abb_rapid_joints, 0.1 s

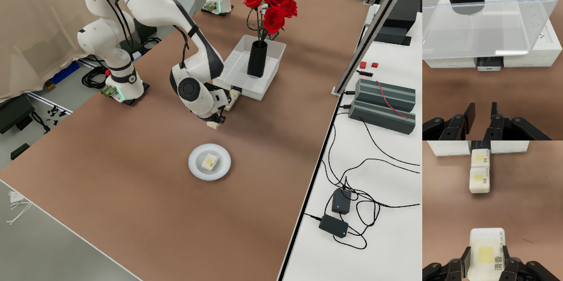R joints -9 19 -5 -123 39 129 -130, 530 -561 103, -1 49 -87, 100 0 -1, 46. L joints 24 47 -56 -127 -18 173 92, 491 142 73, 1 -65 -76, -100 -2 1, 28. Camera 855 -1141 872, -30 50 -81, 87 49 -2
T_ROB_R: MoveAbsJ [-8.6,19.0,-4.5,-123.2,39.0,128.6,-130.5], vmax, fine, tool0;
T_ROB_R: g_MoveTo 46.4;
T_ROB_L: MoveAbsJ [24.1,46.7,-56.2,-127.2,-17.9,172.8,91.8], vmax, fine, tool0;
T_ROB_L: g_MoveTo 27.5;

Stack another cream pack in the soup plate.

T_ROB_R: MoveAbsJ [-11.1,22.7,-5.7,-117.2,37.6,124.6,-132.4], vmax, fine, tool0;
T_ROB_L: g_MoveTo 28.3;
